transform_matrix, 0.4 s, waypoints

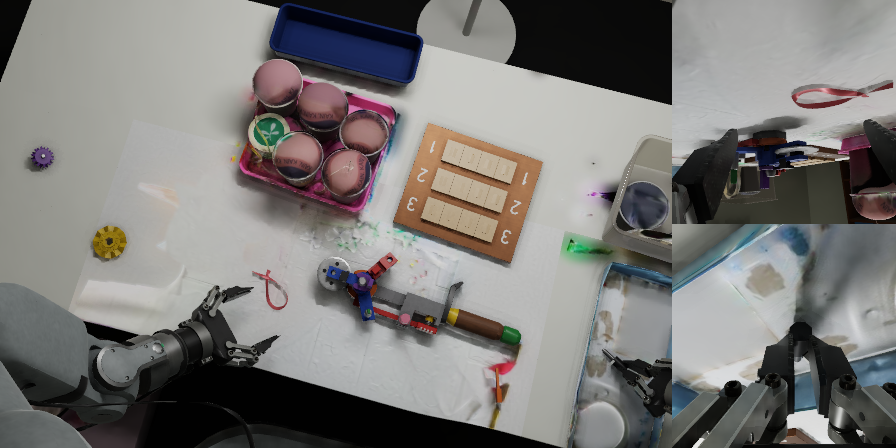R 324 -371 20, 24 39 -89, -86 51 -1, 13. L 259 189 40, 54 -54 -64, 71 71 0, 79. Camera 142 42 1317, 22 6 -97, 26 -97 0
right matrix: -0.454 -0.858 0.242 0.324 -0.766 0.514 0.386 -0.371 -0.456 -0.010 -0.890 0.020; gripper: 0.013
left matrix: -0.455 0.706 0.543 0.259 0.452 0.708 -0.542 0.189 -0.767 -0.001 -0.641 0.040; gripper: 0.079

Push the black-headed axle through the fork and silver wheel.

right matrix: -0.455 -0.856 0.244 0.325 -0.767 0.516 0.381 -0.372 -0.452 -0.013 -0.892 0.059; gripper: 0.000
left matrix: -0.454 0.708 0.541 0.259 0.454 0.706 -0.543 0.188 -0.767 -0.001 -0.642 0.040; gripper: 0.080
